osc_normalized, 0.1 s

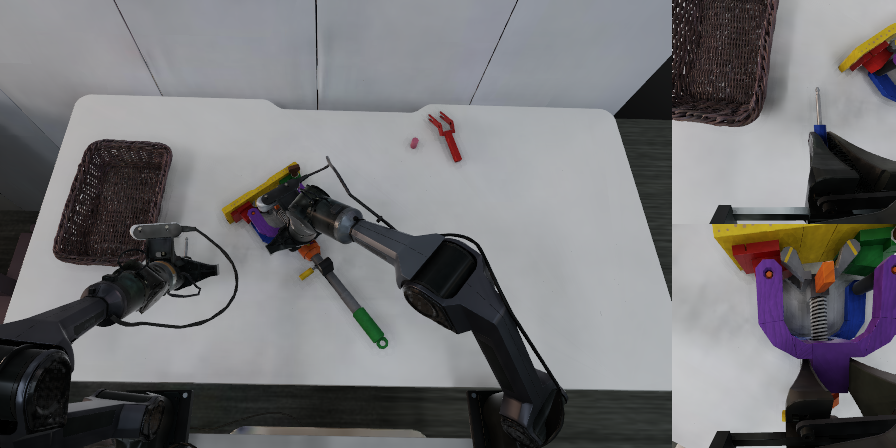R 350 65 46, 18 13 -98, 57 -82 0, 36. L 265 292 78, 42 3 -91, 9 -100 1, 13. Camera -9 15 903, 41 -3 -91, -1 -100 3

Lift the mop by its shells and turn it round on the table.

[0.007, 0.012, -0.002, -0.001, -0.008, -0.042, 1.00, 0.000, 0.000, 0.000, 0.000, 0.000, 0.000, 1.00]
